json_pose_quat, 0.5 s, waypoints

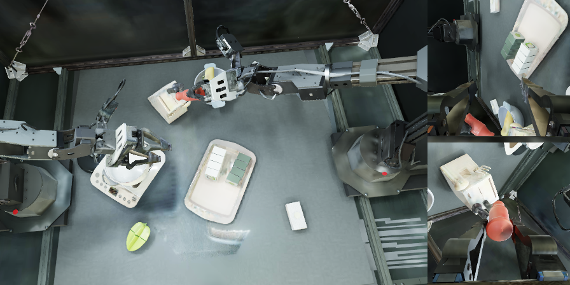R 170 2 201, 29 81 -51, -50 59 64, 29. L 26 92 187, 6 -85 -52, -4 52 -85, 58. Camera -224 -15 849, 37 -2 -93, -10 -100 -1
{"right": {"position": [0.170, 0.002, 0.201], "rotation": [0.255, -0.168, 0.854, 0.422], "gripper": 0.029}, "left": {"position": [0.026, 0.092, 0.187], "rotation": [0.015, -0.032, 0.872, -0.489], "gripper": 0.058}}

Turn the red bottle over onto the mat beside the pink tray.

{"right": {"position": [0.094, 0.005, 0.179], "rotation": [0.149, -0.025, 0.766, 0.625], "gripper": 0.000}, "left": {"position": [0.069, 0.071, 0.211], "rotation": [-0.142, -0.449, 0.791, -0.390], "gripper": 0.056}}
